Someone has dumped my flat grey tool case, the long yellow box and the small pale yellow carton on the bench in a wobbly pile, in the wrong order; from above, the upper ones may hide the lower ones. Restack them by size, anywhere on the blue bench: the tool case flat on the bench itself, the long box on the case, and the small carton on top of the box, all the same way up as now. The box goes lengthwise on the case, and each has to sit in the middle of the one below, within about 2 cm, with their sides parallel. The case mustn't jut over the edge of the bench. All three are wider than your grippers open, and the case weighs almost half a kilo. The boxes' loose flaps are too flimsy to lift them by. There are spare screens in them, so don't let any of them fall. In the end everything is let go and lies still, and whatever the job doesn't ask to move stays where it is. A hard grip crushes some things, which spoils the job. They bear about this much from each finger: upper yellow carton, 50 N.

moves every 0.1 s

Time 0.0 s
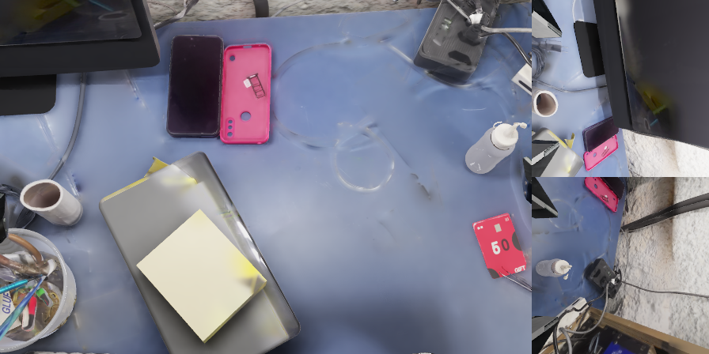C573 R582660310477560577596499530107e577652197 L417659299519559579598497478107e424650185

R492502499500495499474 L505501497499501499483
R484504497499490497474 L511503494497501498483
R476507494498485496479 L517504491496501497487
R472508494498482495494 L520504490496501496500
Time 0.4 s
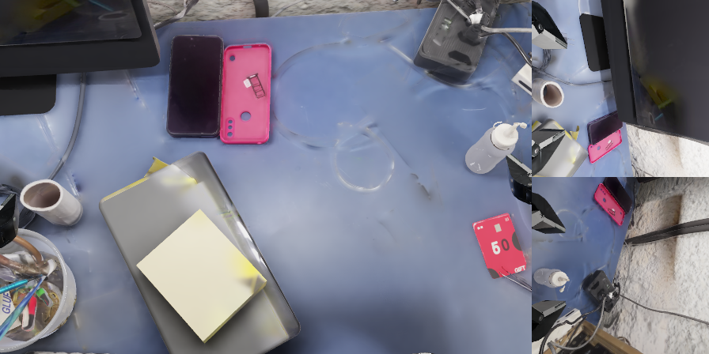C573 R574661308467561572590496544081e582650195 L422661296522561576597493478090e424650185

R471510493498482495500 L522505489496501496500
R470510493498481495500e531487498 L522505489495501496500e502500498
R470509492497481495500e532486502 L522505489495501496500e501500500
R473509493498481494500 L518504490496500498500
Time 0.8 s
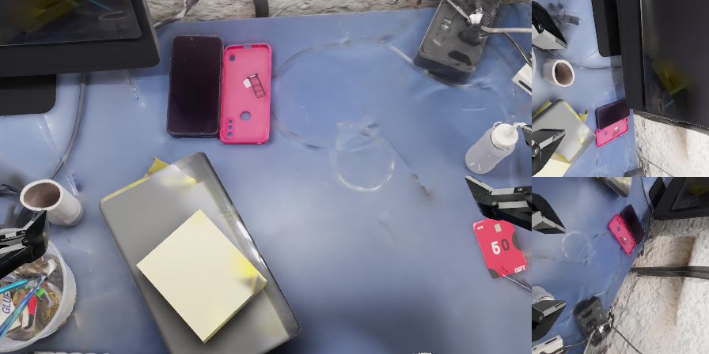C573 R564663306456565562577492563081e591646195 L429663292526565572597486478090e425650185

R470509493498481494500 L521504489496500497500
R471509493498481494500 L523504489495500496500
R470507494499481495500 L522504489495499496500
R471507495499481495500 L520505489494499497500
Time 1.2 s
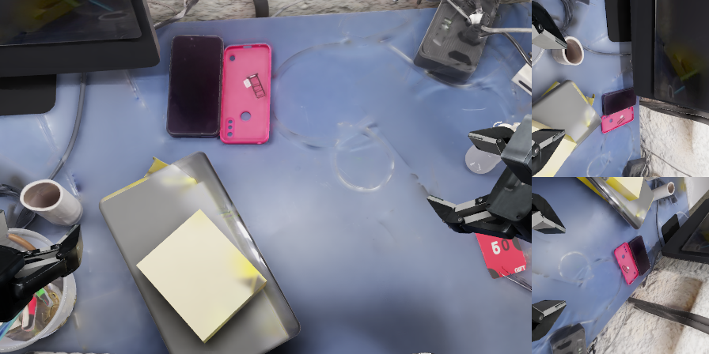C573 R550667303445570545554488584081e602642201 L440665288530567568595479478090e428651184

R471507495498481495500 L516505488493498498500e471491500
R472507496499481494500 L513506488492497498500e475493502
R471506496499481494500 L517505487492496497500e486496501
R471506495499481494500 L519505486493495496500
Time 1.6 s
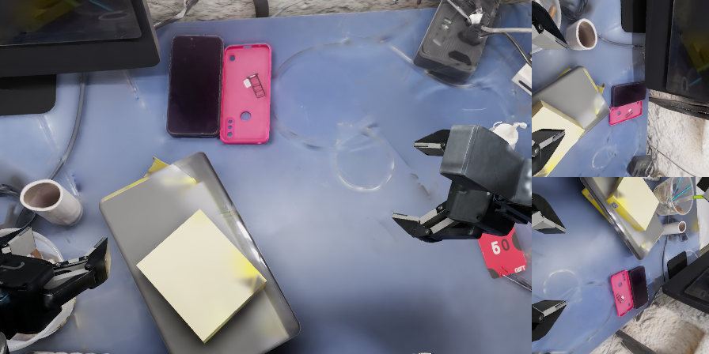C573 R540670300440574530532488594081e608639211 L446667284530571564595476482090e423649184

R471506496500481495500 L519507487493496496500
R472506497499481495500 L521506488494497496500e504499495
R472506497499482495500 L520507490495497496500e498495490
R472504498500482494500 L521508487494497496500
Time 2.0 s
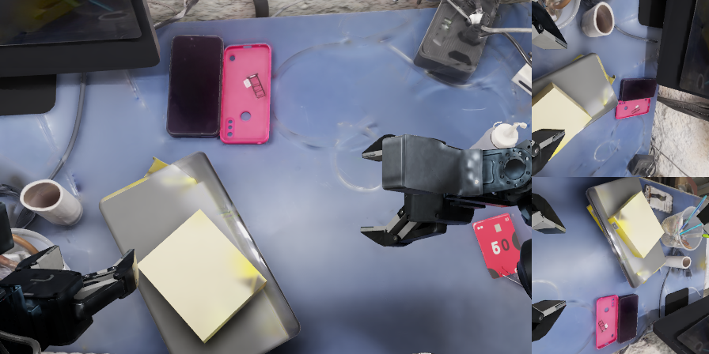C573 R527673297440580510502489599081e609638226 L454669279530575560595469491090e425649181

R471505497500481495500 L522508486494496497500
R471505498500481495500 L522507487494495496500e497493487
R471505498499481495500 L523506487494495495500e492490485
R470504497500481495500 L522508485494497497500
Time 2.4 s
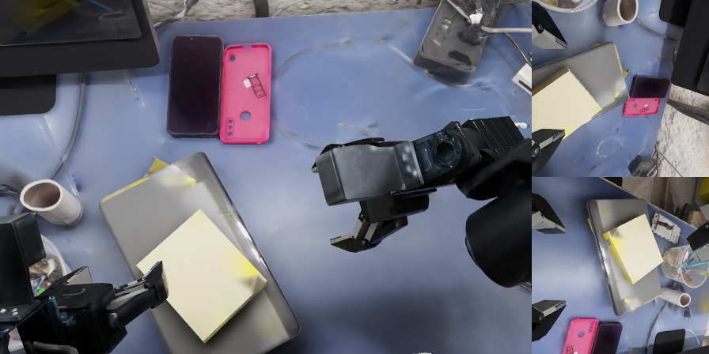C573 R516676294446584493474491596081e604638240 L462672275529578556593464501090e426647177

R470504498500482495500 L524506486495496497500
R469505497499482495500 L523504487495495496500e503494487
R469505498500481496500 L524504487495494495500e497492487
R470504498500481496500 L522507485494495496500
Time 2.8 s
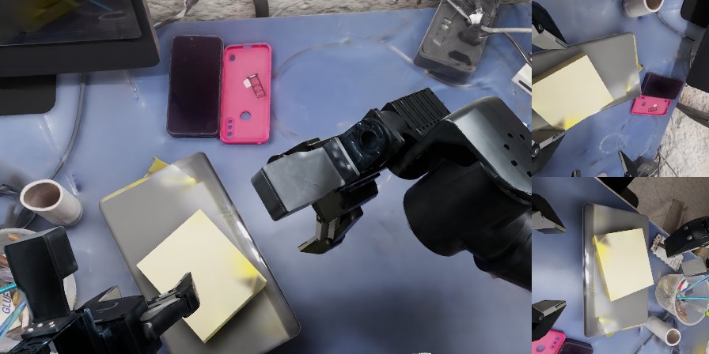C573 R504678291455587478449495586081e595639252 L470674271528580553591460512090e428645172

R472505498499482495500 L523505485494495496500
R472504498500483495500 L521504488495494496500e505494489
R477503499500487497500 L518503491497494496500e495492490
R483502500500490498500e486489522 L513503491497496498500
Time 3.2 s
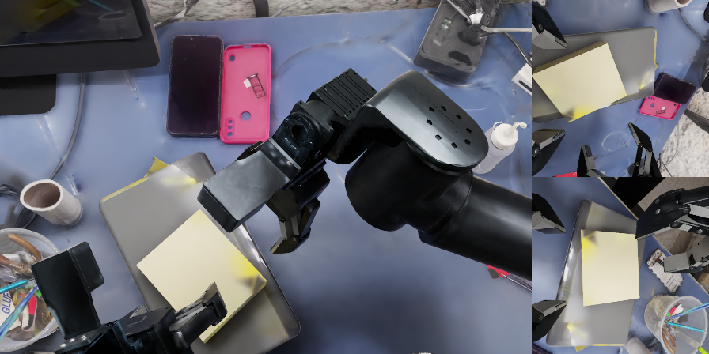C573 R494680289466588469432500574081e585638261 L477676267527582551588457522090e430643168

R492501500500495498500e495490515 L508501494
R498499503 L504500498e497498499
Le495498500
hold
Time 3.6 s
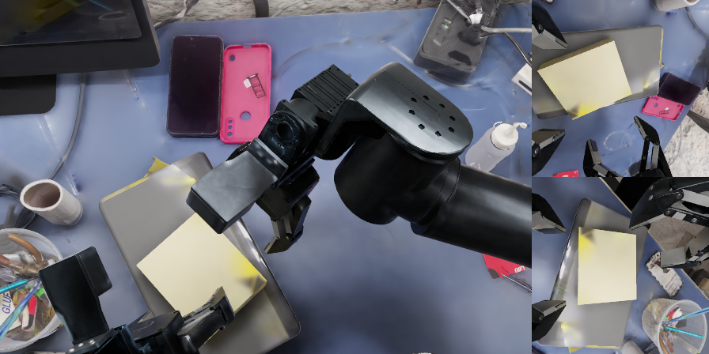C573 R493680290468589468430500572081e584636264 L479676266527582550587457524090e430643167

hold
hold
R500515499501501499500 L501514500
R500530497502501498500 L502529501500501500500
R500531494 L503531498e486496500
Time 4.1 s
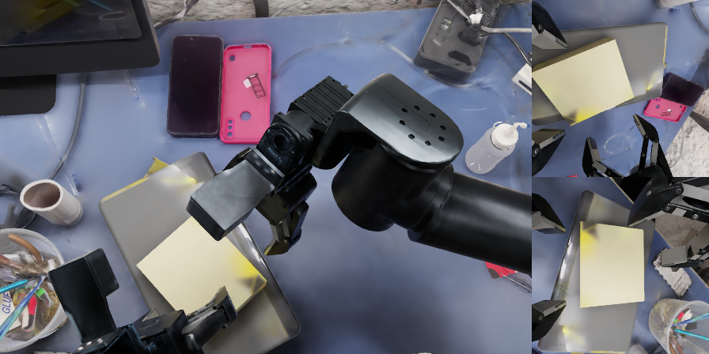C573 R493687290469590471431500572081e584637263 L479682267528581551587456523090e430642167

R500530495 L502530497e483496502
R500530498 L501531497
R501521497500501499500 L500522497
R497508494 L505508501
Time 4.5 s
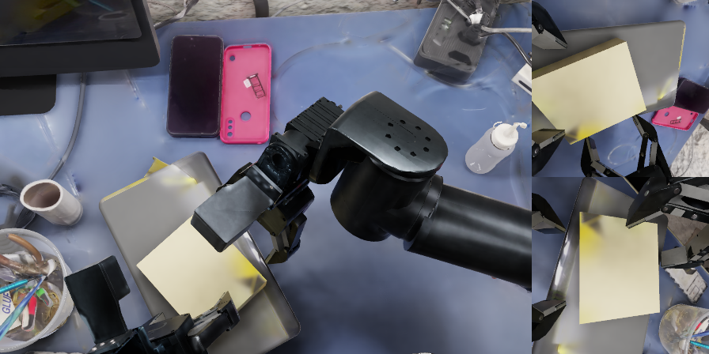C573 R493696289470591471431500573081e583639261 L480691267528582550587457523090e426641167

R492500492 L509500506
R490498489 L512497509e499509513
R490498489 L512497509e496508515
R494499492 L507499505
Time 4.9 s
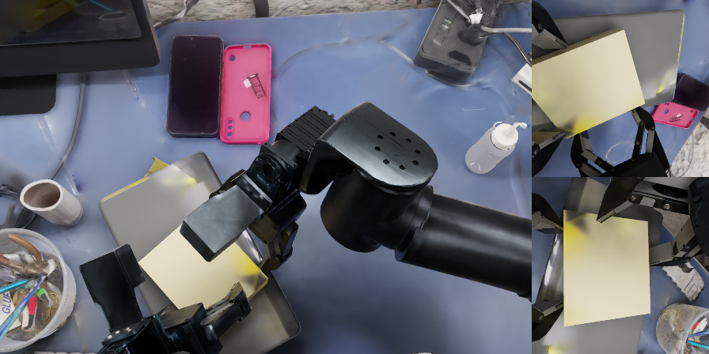C573 R491696287470591472432500574081e581640260 L483691269526583550588458523091e426644171

R495495493 L505494502
R495491492 L504489501
R495485494 L504484502
R495482495 L504480503e493501506
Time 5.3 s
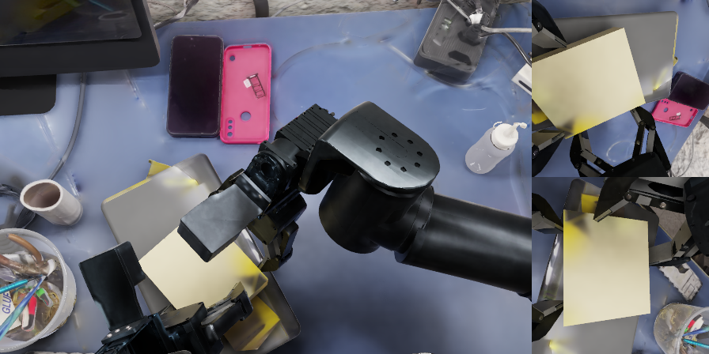C573 R491693287470591472432501574081e582639261 L483688269526583549588458524092e426644172

R495487495 L504486503e493501505
R496494495 L505492502
R496498494 L505496501
R496498494 L504496502
R496498494 L504496502
R496498494 L504496502
R495498494 L504496501
R495498494 L504496501
R502498503499500501500 L510496511501503498500
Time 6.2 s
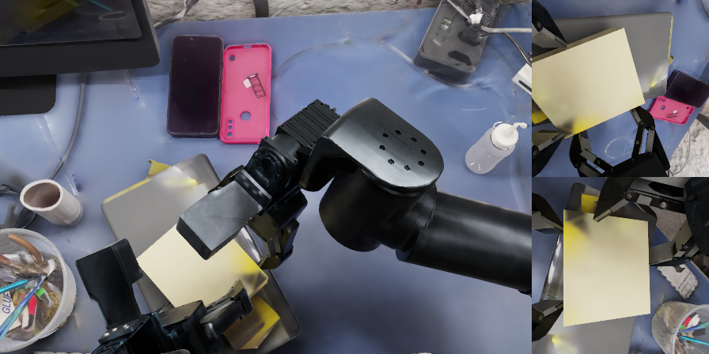C573 R491691287470591472433500574081e582639261 L483686270526583549588458523092e425645175

R510498512499503502500 L516496521501506498500
R516498520499505502500 L522496531502507498500
R518498523499506501500 L524496535502507498500
R516498520499505501500 L522496531501507498500e502515546
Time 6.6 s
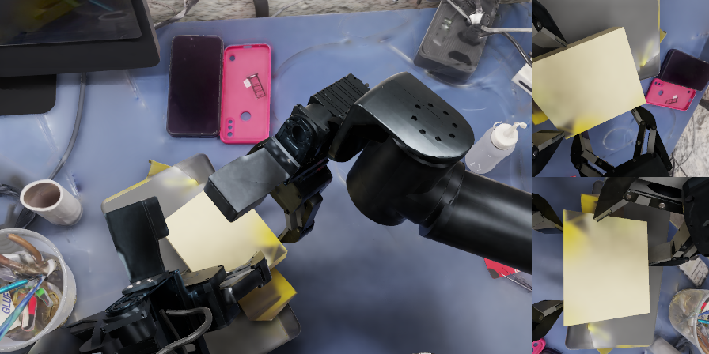C573 R499691297468591475439501579081e586637262 L489686280531583547590458515092e427652189

R515498521499505501500 L522495532501507498500e500512548
R516499522499506502500 L523496533501507498500
R517498524500506502500 L524496535501508498500
R518498524500506502500 L525495534501508498500
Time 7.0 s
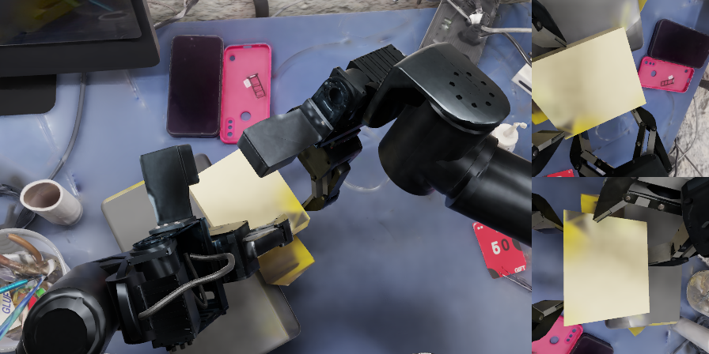C573 R508691308465591478447500585081e589635262 L496686292535583543590458507093e428655207

R517498524499506502500 L525495535501508499500e503500551
R517498524499506501500 L526495534501508498500e501496551
R516498525500505501500 L525495534502508498500
R516498524500505502500 L525495534501508498500
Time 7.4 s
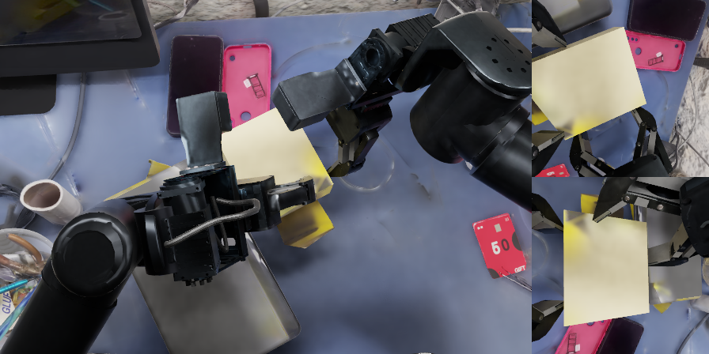C573 R517691320464591482456500590081e591632264 L504687305540583540591458497093e430654225

R516498524499506502500 L525494534501508498500
R516498525499506502500 L525494534501508498500e505485548
R516498525500506502500 L525494534501507499500e504481549
R515498526500506502500 L524494533501508499500
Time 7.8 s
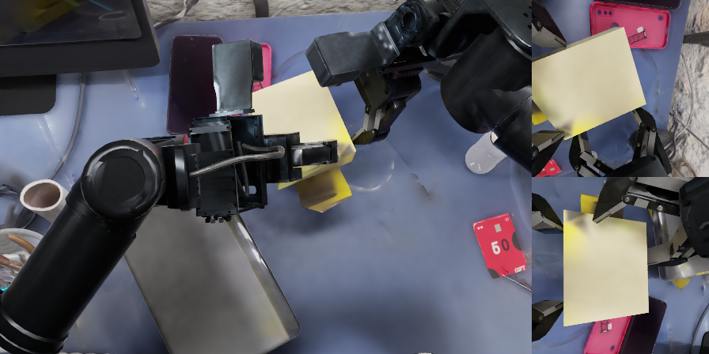C573 R526691331462591486465500594081e591630266 L512687318544583536590458488093e433649243

R516498526499505502500 L525495533500508499500
R515498527500506502500 L525496534500508499500
R514498527500506502500 L524495534501507499500e513471543
R511508523500505502500 L521505529501506499500e511472536
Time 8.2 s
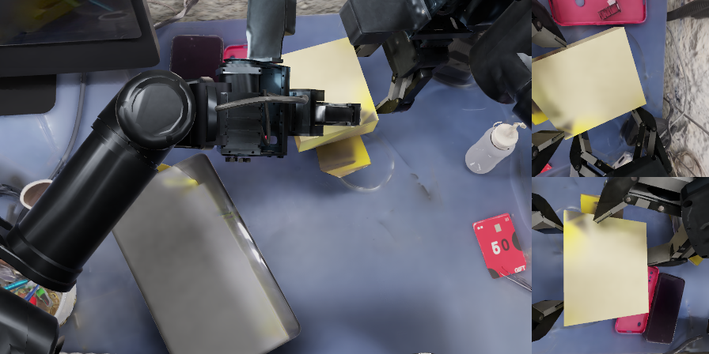C573 R535692342460591489475500597081e589627270 L519688331548582531588457479093e438640258

R508518521500504502500 L518516525501506499500
R506522516500503501500 L516520520500505500500
R500527509 L511524512
R495532503 L508529505
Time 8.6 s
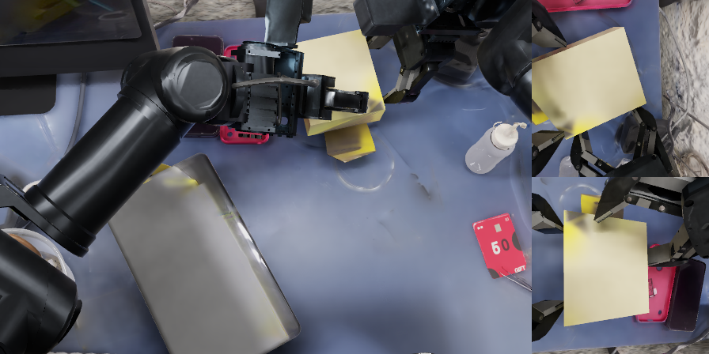C573 R540702348460591492479500598081e583626273 L523698338549582529587458474093e443634266

R492526498 L505524500e504495504
R492519497 L505517499e503495505
R491517500 L504516501
R491515499 L504513500
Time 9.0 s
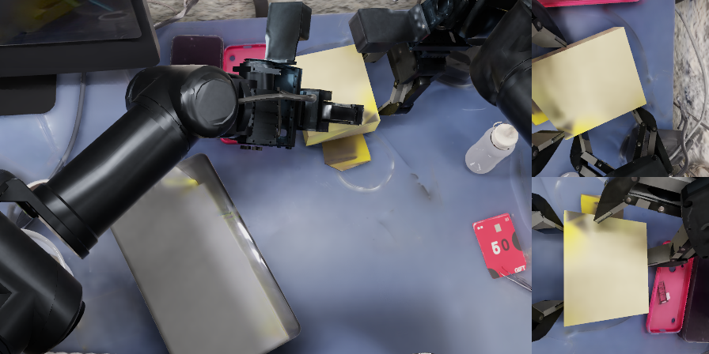C573 R540711348460591491479500598081e577627275 L523707337548583529587458474093e445633266

R492509499 L505507500
R495502500 L503501500
R497499501 L500499499
R503498503 L493498499
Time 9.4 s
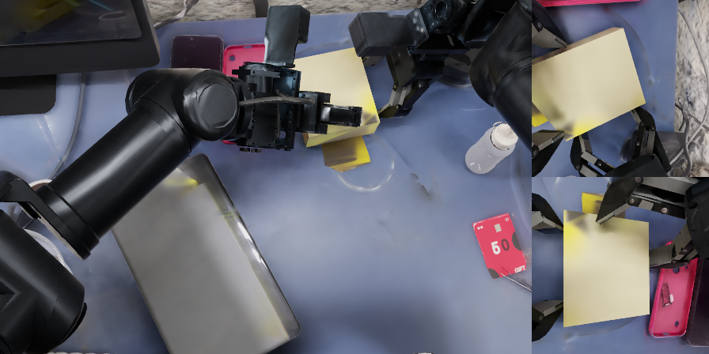C573 R540713348460591491478500598081e574626277 L523708337549582529587457474091e445633266

R508498505 L488498499e484497502
R510498506 L487500500e484497502
R505489504 L491491501
R500479502 L498479500
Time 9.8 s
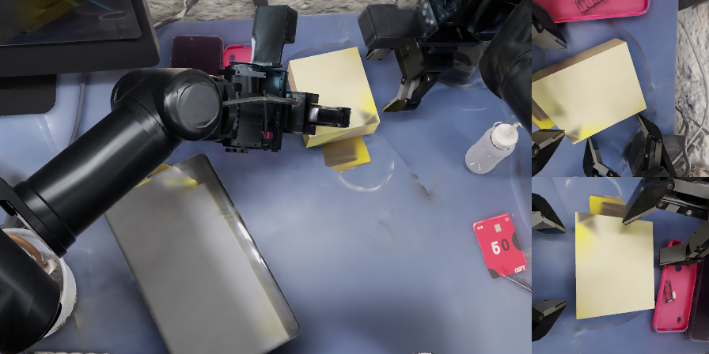C573 R542710350460591491478500598081e574624278 L519705337549582528587457474090e440632267

R500485500 L501483502
R501496499 L499494503
hold
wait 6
R500484499 L499483499
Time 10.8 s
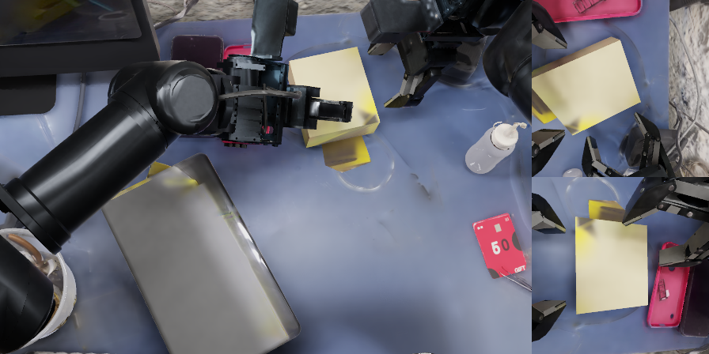C573 R542706349459591491478500598081e579625276 L519702337549582528587457474090e437632266

R500468498 L497467498
R494456492501499501500 L491454491501498499500
R489454484500498501500 L484452484501495500500
R479466473500495501500 L474465470500492500500
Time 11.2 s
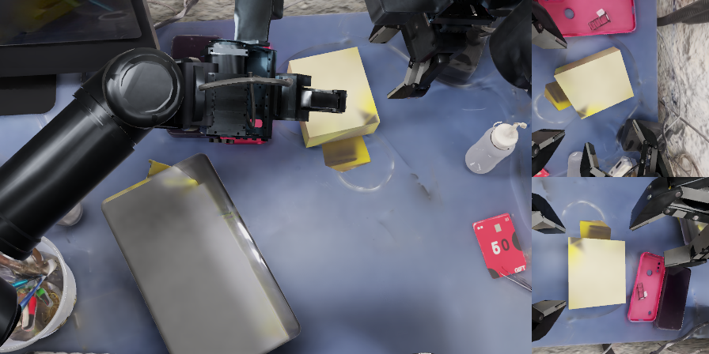C573 R539690345459590490477501597081e590626271 L513685332546583531588458479090e428634262

R474479466501494501500 L469478462500489500500
R469494459500493501500 L464494455499488501500
R468501458500494501500 L465500453499488501500
R468505457499494500500 L464504452499488502500
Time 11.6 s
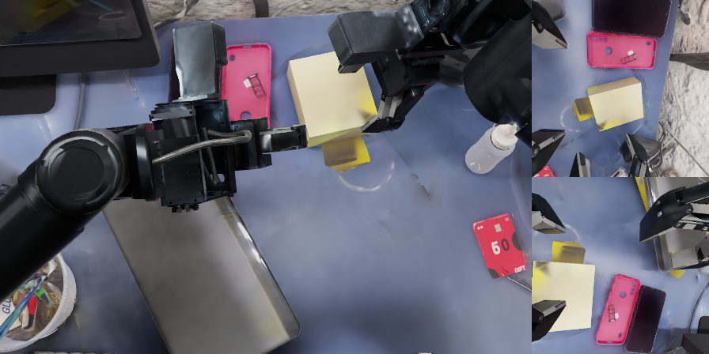C573 R527686330458590487469500595081e595629265 L499681317538584539592461496090e414641244

R467505457499493500500 L464504451499488502500
R467505458500493501500e496516485 L463504452499488501500
R467504458500494501500e494516485 L463504452498488501500
R465504456499494501500 L462504452498488502500e475496442
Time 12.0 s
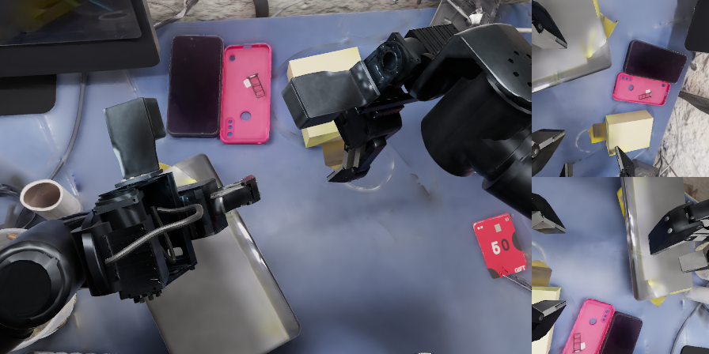C573 R515687314459590483462500592081e594634259 L483682299528585545592463512090e401641223

R465504456499493501500 L463504451498488502500e476491441
R466504457499493501500 L464504452498487502500
R468504460500494501500 L465504453498488502500
R474503469500495501500 L474504462498491501500
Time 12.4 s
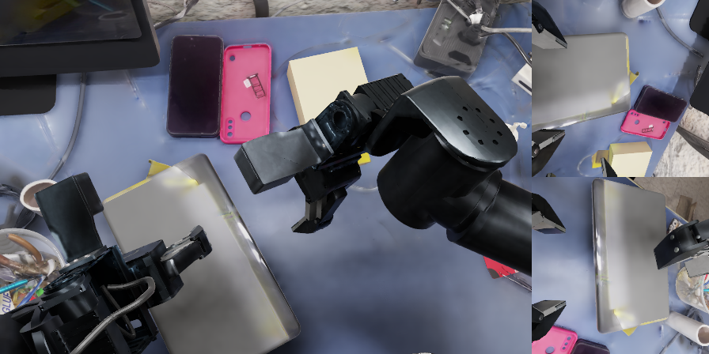C573 R503689298460589479454501589081e591638257 L469683283517586548590466529090e393635204

R480502476500496501500 L481504470498494501500
R490501488 L491502484499497500500
R495500495 L498501492
hold
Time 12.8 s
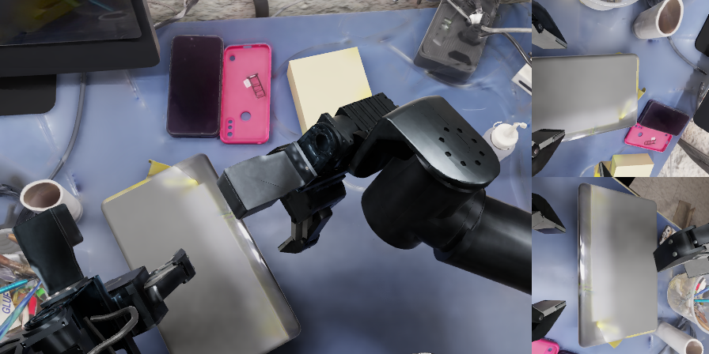C573 R500689293460589478452501588081e589640256 L465684277515586548589467532090e390631198

hold
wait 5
R498511500 L501513501
R496522498 L501527501
R498533496 L501536498
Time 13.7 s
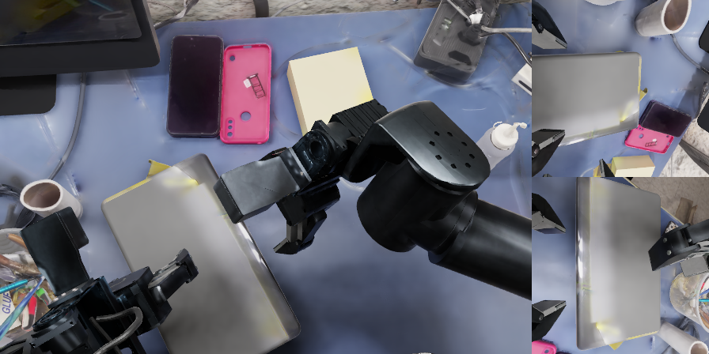C573 R498694293460589479452499588081e588641255 L466690278515586549588466532090e391632197

R500538497 L501537497
R501525498 L500524497
R501519497 L500518497
R500519499 L500517499
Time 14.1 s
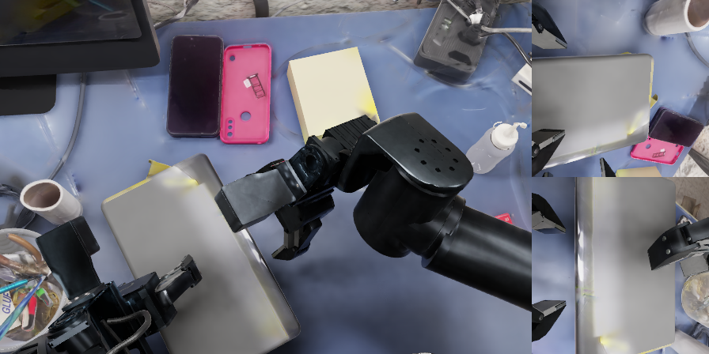C573 R498704293460589479452499588081e586642253 L466699277515586549588466532090e394635196

R497514494 L508512501
R491504490 L516503504
R487498488 L521497507e521519503
R487498488 L521497507e521518503
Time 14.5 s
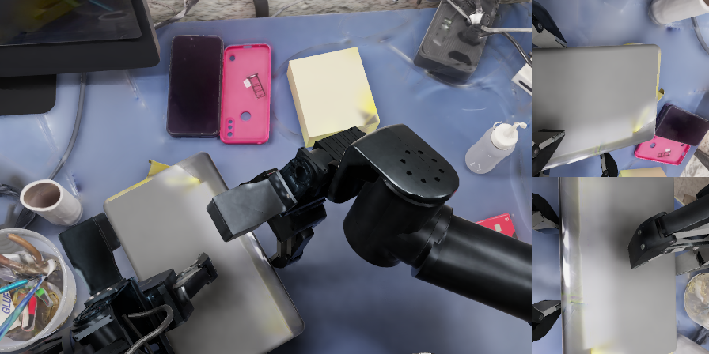C573 R496706291461590480453500588081e585644253 L470700279513587548589468533092e399639197

R491491490 L515491505
R489482490498498502500 L512484502
R488473491499497503500 L511476502501501497500
R488468492500497503500 L511471503502501497500
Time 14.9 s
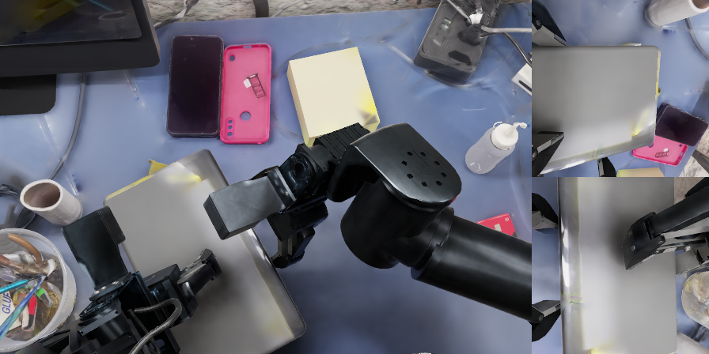C573 R497701291462590480455501589081e585643253 L471696279511588547589471535094e400641198

R489477492500498503500 L511479503502502496506
R489488492499497503500 L511488502501502496500
R489495491499497503500 L512493502501502496500
R489495492499497503500 L512493502502501496500
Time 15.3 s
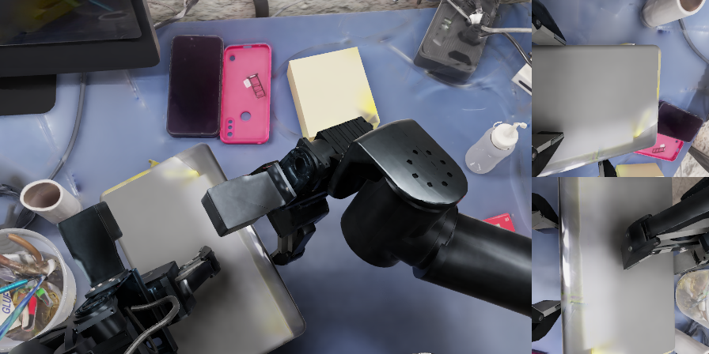C573 R496697291462590481455500589081e586643254 L470694279511588547589471534094e400641198

R490496491499497503500 L512493502502501496500
R490496491498497503500 L512493501501501496500
R490496490498497503500 L512493501501502496500
R490497490498498502500 L512493501501502495500
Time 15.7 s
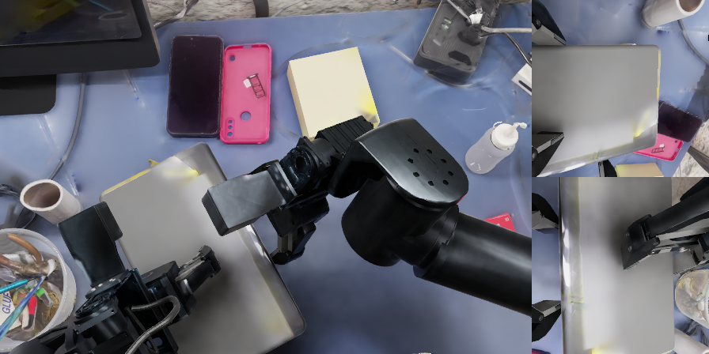C573 R496697291462590480455500589081e586642254 L471694279511588547589471534094e400641198

R490497490499498502500 L512493501501501495500
R489496491499497503500 L511493501501501496500
R489496491499497503500 L511493501501501496500
R489496491498497503500 L511493501501501496500
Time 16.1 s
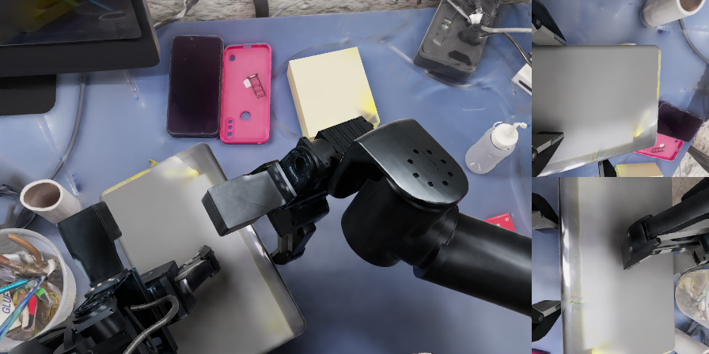C573 R496697291462590481455500589081e586642254 L471694279511588547589470534094e400641198

R490496490498497503500 L511493501501501496500
R490496490499497503500 L511493501501501496500
R489496490499498503500 L511493501501501496500
R489496490499498502500 L511493501502501496500
R490496491498497502500 L512493501502502496500
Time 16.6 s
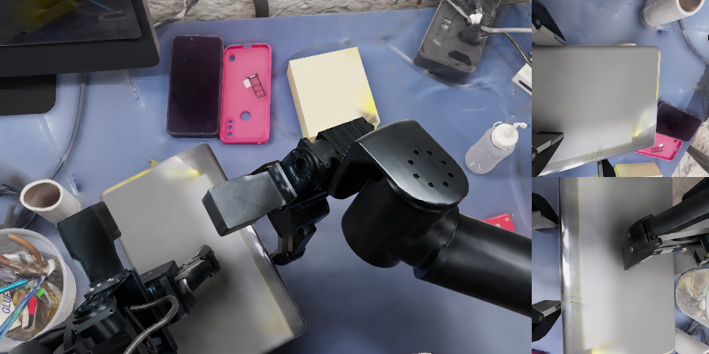C573 R497697291462590481455500589081e586643254 L471694280511587547589470534094e400641198

R489496491498497503500 L512494501501502496500
R489496491499497503500 L511494501501501496500
R489496490499497503500 L511494501501501496500
R489496490499497503500 L511494500501501497500
R489496490499497503500 L511494500501502497500
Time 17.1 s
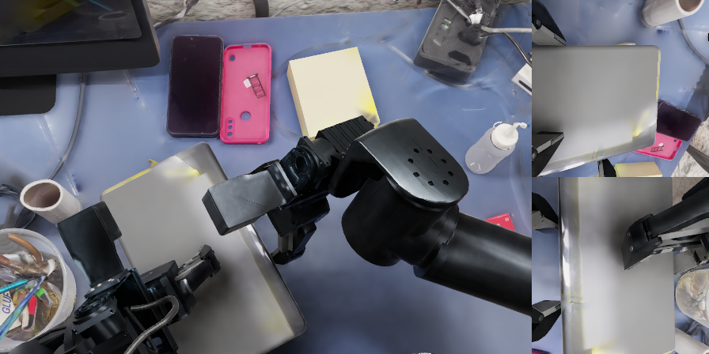C573 R496697291462590480455500589081e586642254 L471693280511587547589470534094e400641198

R489496490498497503500 L511494500501502496500
R489496490498497503500 L511494501501501496500
R489497490499497503500 L511494501501501496500
R490497490499498502500 L511494501501501496500
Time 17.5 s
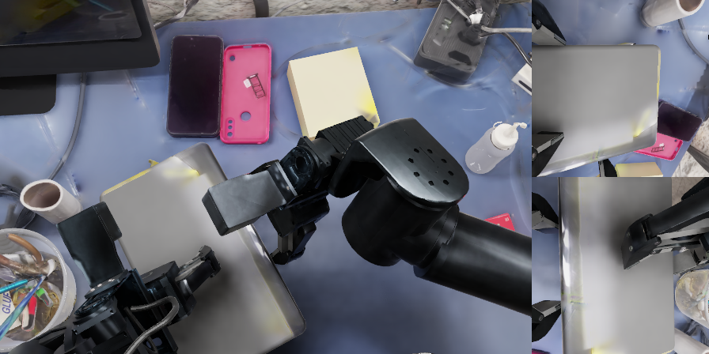C573 R496697291462590480455500589081e586642253 L471694279511588547589470534094e400641198

R502496488499500502500 L524494500501504496500
R515496486499502501500 L536494500501506496500
R524497484499504501500 L545494499501508496500
R526497484499504501500 L548494499501508496500
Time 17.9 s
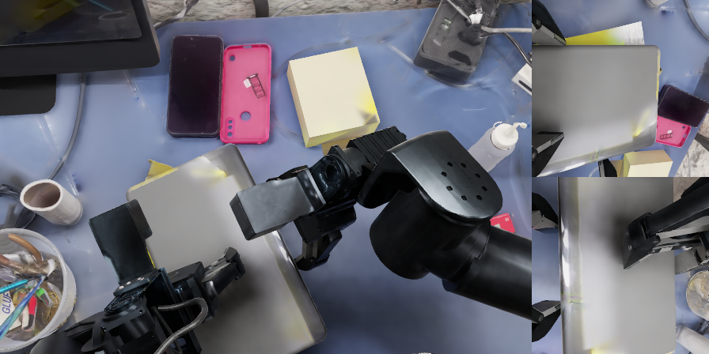C573 R506697290462591484460500592081e593641249 L480693279513587547591471528094e405645201

R522497484499503501500 L544494499500507495500
R522496484499503501500 L544494498500507495500
R523496484499504502500 L546495497500508496500e530516508
R521496484499503502500 L545495497500508496500e529514506
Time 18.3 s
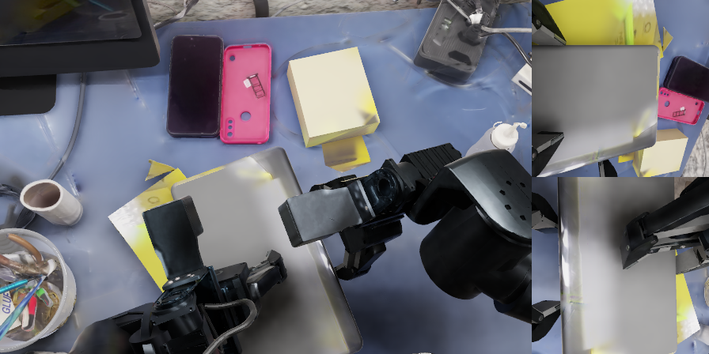C573 R520697287463592487468500595081e604637242 L492694279517588545593471521094e414651205

R522497484499503501500 L545494497500508495500
R524496484499504501500 L547494497500508495500
R521497484499504501500 L545493496500508495500
R521497485499503501500 L546493496500508496500
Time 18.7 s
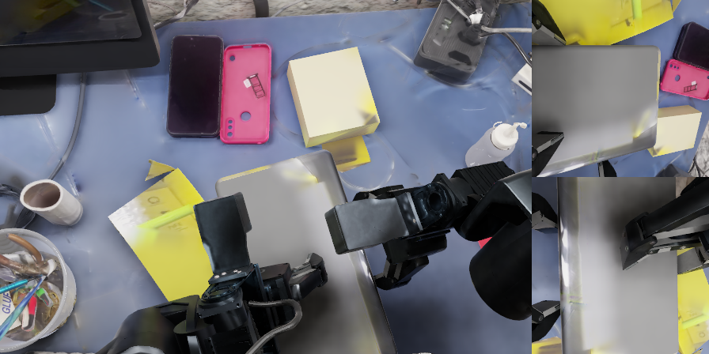C573 R533697285465593491476500597081e613632235 L504694279521588543595471513094e423654209

R523496485499504502500 L548493495500508496500
R521496485499503502500 L546493495500508495500
R521497485499503501500 L546493494500508495500
R523497485499504501500e517481479 L548493494500509496500
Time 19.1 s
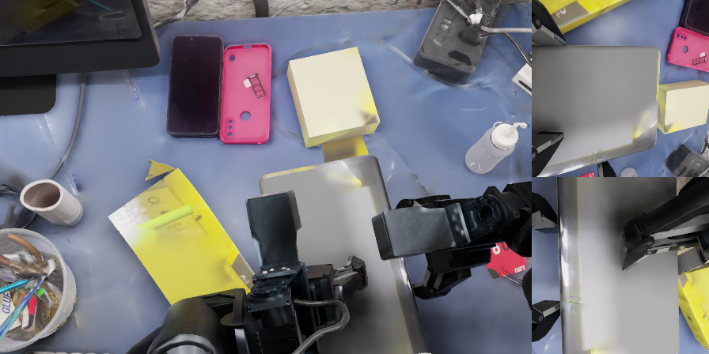C573 R546697282466594494485500599081e621624229 L517694279524588542595471506094e432656214

R521496486500503501500e515481481 L546493494500509496500
R520502486500503502500 L545497493500508496500
R522506486499504502500 L546502493500508496500
R520508486498503501500 L544502492499508495500
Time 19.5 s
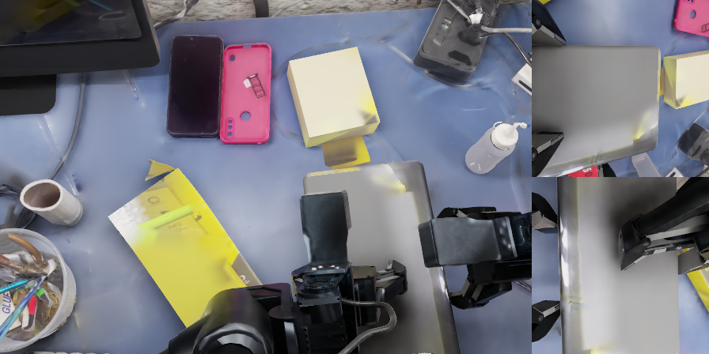C573 R558699280467595498492499600081e627616223 L529697279527588540596471498094e440657219

R510518489499501501500 L534511493499507495500
R503528491499500502500 L527521494500505496500e505499512
R497526490498500503500 L521519494499504497500e502498512
R491522492499500504500 L515515495500504497500
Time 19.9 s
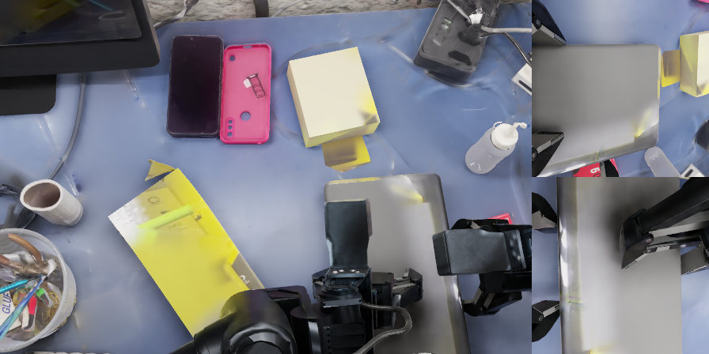C573 R564708279469595499495500600081e627616221 L535706278530588538595470494094e442657222

R488521495499499504500 L512515496500502496500
R486516494499498504500 L511511495500501497500
R486508494499498503500 L511505496499501497500
R491502496499499503500 L508498497500502497500e496498510
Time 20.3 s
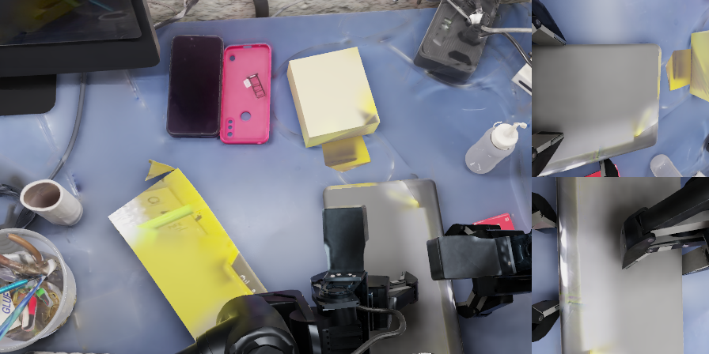C573 R564714279469595499495499600081e625619220 L535711278530587538595469495095e442657222

R494499497499499504500 L504495498500502497500e491497511
R501498499499499504500 L495495499500502498500
R509498500 L490495500
R514499502 L487497502
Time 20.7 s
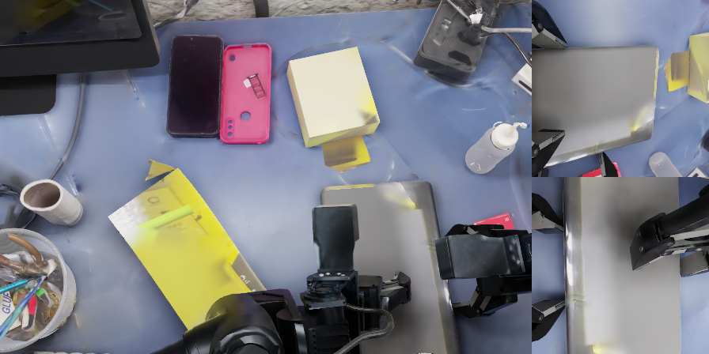C573 R565714278465594498494500600081e626617220 L533710278533587537594467493091e437656224

R513500502 L489500502
R507490501 L496490500500500500514
R503480500 L500479499
R501485501 L501484500500501499496e496498506
